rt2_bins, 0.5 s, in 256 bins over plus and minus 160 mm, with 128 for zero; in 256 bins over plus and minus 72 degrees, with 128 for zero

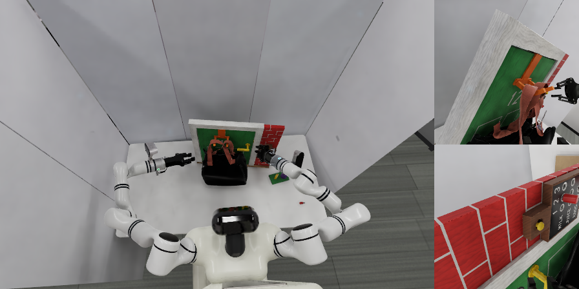R 465 -171 307, 74 40 -54, -64 16 -76, 19. L 438 173 324, 32 -90 -30, -78 -43 45, 36. Camera -85 50 1371, 49 -1 -87, -6 -100 -2

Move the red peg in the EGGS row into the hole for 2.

0 117 87 62 50 122 169 175 128 128 128 128 128 128 100
